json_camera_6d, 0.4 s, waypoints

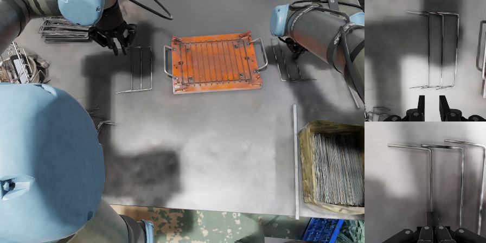R 420 -245 904, 3 42 91, -100 7 0, 2. L -189 -217 744, 3 42 91, 100 -8 0, 22. Camera 750, -3 -41 -91
{"right": {"position": [0.420, -0.245, 0.904], "rotation": [0.066, 0.906, -0.418, -0.997, 0.072, -0.002], "gripper": 0.002}, "left": {"position": [-0.189, -0.217, 0.744], "rotation": [-0.076, -0.905, 0.419, 0.997, -0.082, 0.004], "gripper": 0.022}}

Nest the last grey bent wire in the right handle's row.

{"right": {"position": [0.418, -0.244, 0.904], "rotation": [0.066, 0.906, -0.418, -0.997, 0.071, -0.002], "gripper": 0.000}, "left": {"position": [-0.190, -0.217, 0.745], "rotation": [-0.077, -0.903, 0.423, 0.997, -0.082, 0.007], "gripper": 0.022}}
